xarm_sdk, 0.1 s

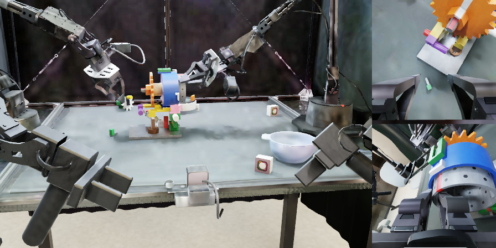R 39 -17 171, -46 83 -32, 68 10 -72, 3. L 44 184 119, 29 -43 -86, -84 -55 0, 41. Camera -1022 106 369, 95 -11 -30, -12 -99 0
right.set_servo_cartesian([38.6, -16.8, 170.5, -114.0, -37.8, 44.3])
right.set_gripper_position(48)
left.set_servo_cartesian([44.0, 184.4, 119.0, -179.8, -31.2, -56.9])
left.set_gripper_position(580)

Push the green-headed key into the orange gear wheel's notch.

right.set_servo_cartesian([38.8, -16.9, 170.4, -114.0, -37.8, 44.3])
right.set_gripper_position(0)
left.set_servo_cartesian([39.4, 197.0, 93.8, -178.1, -31.3, -49.4])
left.set_gripper_position(581)
